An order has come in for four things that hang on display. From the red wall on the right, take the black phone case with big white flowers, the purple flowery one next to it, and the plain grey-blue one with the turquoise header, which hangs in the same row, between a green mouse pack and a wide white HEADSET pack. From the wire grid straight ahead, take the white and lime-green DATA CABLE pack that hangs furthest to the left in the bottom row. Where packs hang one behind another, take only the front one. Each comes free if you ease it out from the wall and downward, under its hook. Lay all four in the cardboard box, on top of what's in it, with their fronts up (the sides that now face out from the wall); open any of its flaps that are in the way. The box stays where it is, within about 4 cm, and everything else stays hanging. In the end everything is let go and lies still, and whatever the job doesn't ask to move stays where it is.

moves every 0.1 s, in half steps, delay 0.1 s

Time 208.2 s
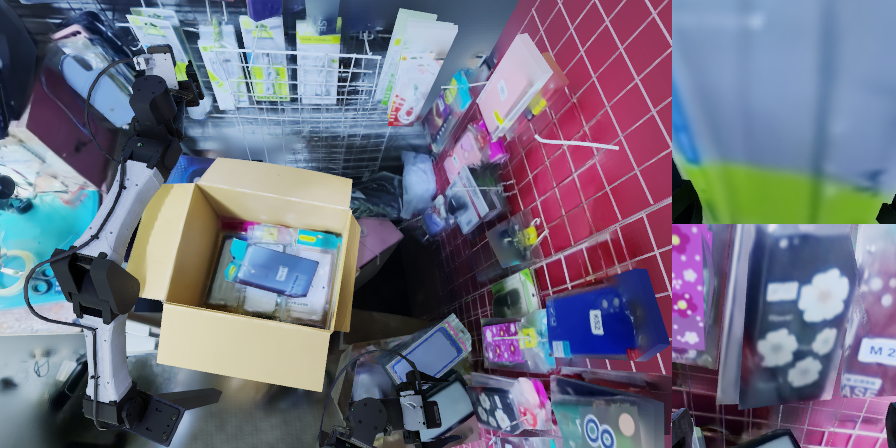C568 R558696232600506507508486401093 L409657404485510598599501515072

R516470497529502491500
R515472500527502492500
R517468501527500492500
R518468503525500492500
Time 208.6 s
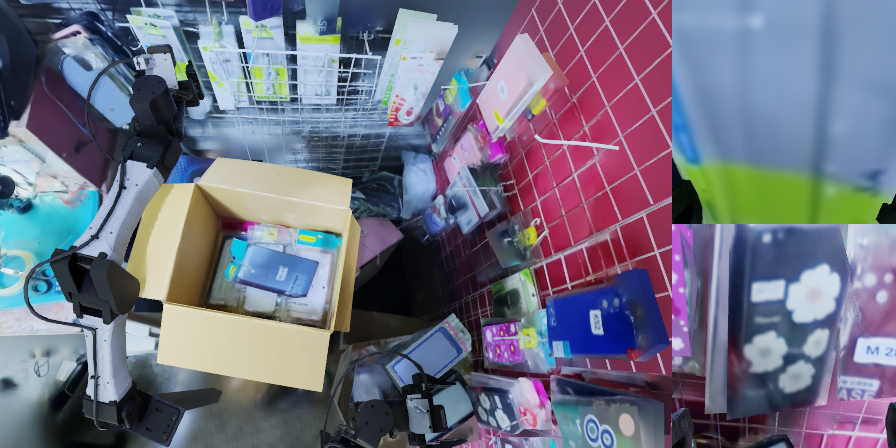C568 R561697231600506505506488401093 L409657404485510598599501515072

R516466505524500490500
R511464509524500490500
R507462510524500490500
R504456507526500490500
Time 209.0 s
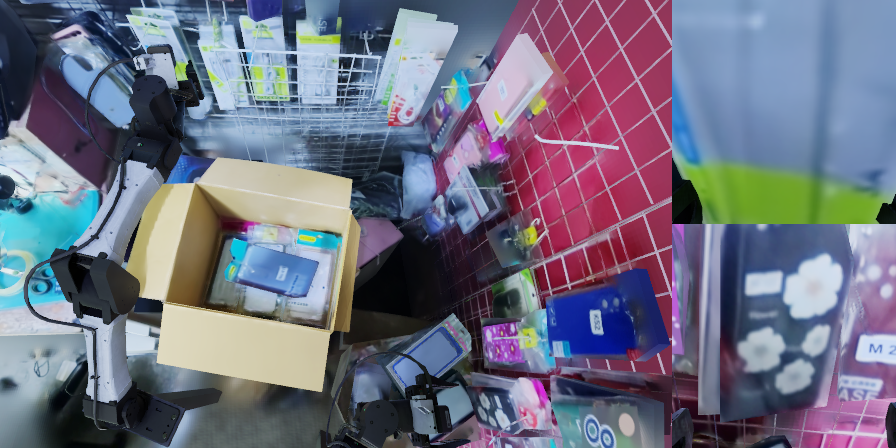C568 R562698231600507506506487401093 L409657404485510598599501515072

R504456507526500490500
R506456506526500490500
R506456505526502490500
R503460503522502491500
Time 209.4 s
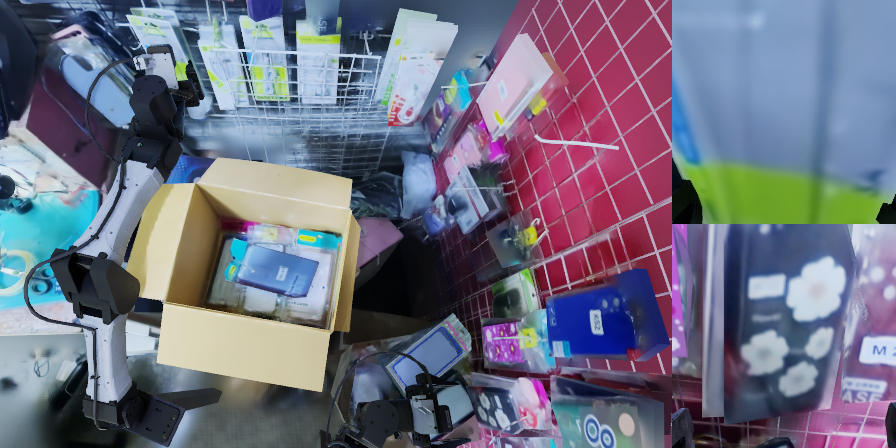C568 R563696232600505506507492401093 L409657404485510598599501515072

R501472502517502493500
R500486500509500495500
R500496500
hold
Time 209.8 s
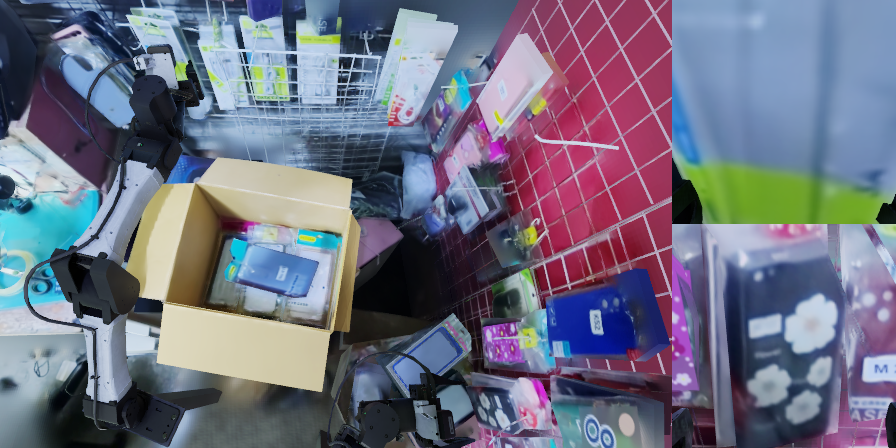C568 R563692232600501506506500400093 L409657404485510598599501515072

R500506500
R500508500
R500508500
R500504500
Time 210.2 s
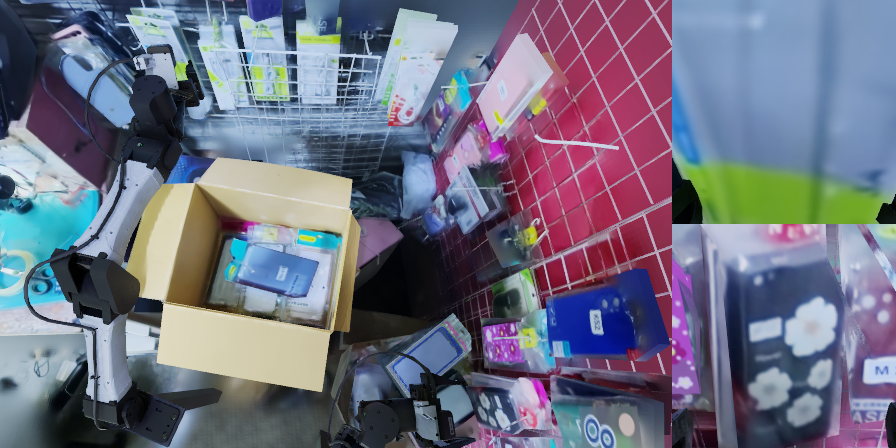C568 R563692232600501506506500400093 L409657404485510598599501515072

hold
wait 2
L501508496
L501516491498500499500
L502524487
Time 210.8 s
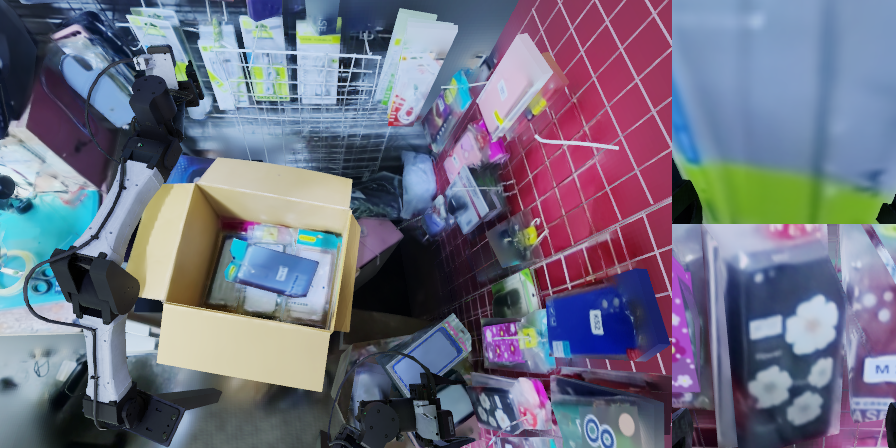C568 R563693232600501506506500400093 L409657403485509598599501515072

L502530487493500498500
L502534485491500497500
L503508482496500493500
L504466480505500490500
